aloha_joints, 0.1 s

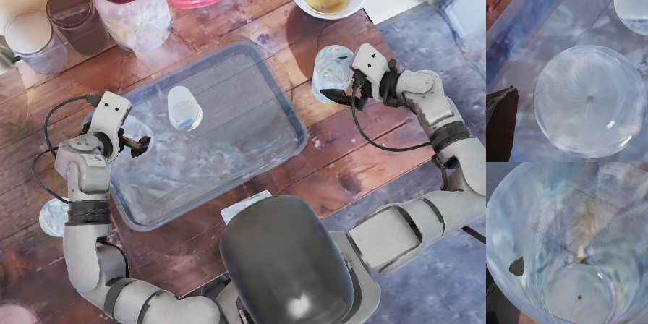R joints -2 -65 -1 12 49 7 46, 301 -276 79, 71 52 -48, 59 -80 0, 70. L joints -69 47 -41 22 -24 55 -49, 389 116 67, 34 -47 -81, -80 -60 1, 79. Camera 23 61 991, 22 -11 -97, -47 -88 -1
[-1.202, 0.824, -0.720, 0.376, -0.418, 0.965, -0.857, 0.98, -0.034, -1.140, -0.009, 0.206, 0.860, 0.116, 0.798, 0.88]

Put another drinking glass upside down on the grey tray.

[-1.216, 0.908, -0.679, 0.270, -0.456, 1.033, -0.906, 1.00, 0.022, -1.197, -0.084, 0.103, 0.962, 0.203, 0.786, 0.36]
